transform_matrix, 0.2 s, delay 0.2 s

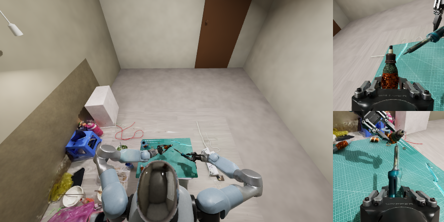R 456 -195 109, 32 76 -57, 92 -39 -1, 29. L 537 -6 135, 55 -64 -53, -83 -35 -44, 37. Camera -53 -36 1360, 67 3 -75, 2 -100 -2
right matrix: 0.227 0.921 0.317 0.456 0.522 -0.390 0.758 -0.195 0.822 -0.007 -0.570 0.109; gripper: 0.029
left matrix: -0.098 -0.827 0.554 0.537 -0.686 -0.347 -0.639 -0.006 0.721 -0.443 -0.533 0.135; gripper: 0.037

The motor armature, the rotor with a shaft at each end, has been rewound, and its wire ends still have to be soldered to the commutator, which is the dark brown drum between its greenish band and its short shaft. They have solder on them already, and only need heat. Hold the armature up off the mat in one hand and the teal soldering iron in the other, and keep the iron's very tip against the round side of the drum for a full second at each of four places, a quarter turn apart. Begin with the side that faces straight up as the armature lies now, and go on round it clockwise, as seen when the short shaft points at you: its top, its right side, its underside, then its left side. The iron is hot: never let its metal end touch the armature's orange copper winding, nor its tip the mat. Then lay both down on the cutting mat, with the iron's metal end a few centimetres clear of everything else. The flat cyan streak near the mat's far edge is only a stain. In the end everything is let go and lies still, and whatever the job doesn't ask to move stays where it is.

right matrix: 0.291 0.889 0.353 0.455 0.501 -0.456 0.736 -0.192 0.815 -0.038 -0.578 0.111; gripper: 0.000
left matrix: 0.001 -0.802 0.598 0.539 -0.673 -0.443 -0.593 -0.012 0.740 -0.401 -0.540 0.133; gripper: 0.000
